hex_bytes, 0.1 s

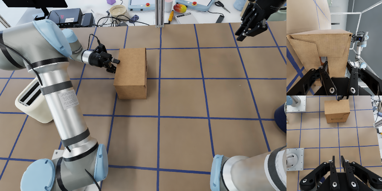R 324 435 487, -25 97 1, 9 1 100, 26. L -181 665 563, 92 1 -38, 0 -100 0, 70. Camera 775, -7 87 49, 100 8 0

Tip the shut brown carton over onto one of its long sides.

800800800800800800B4B7FF8087BD800800800218
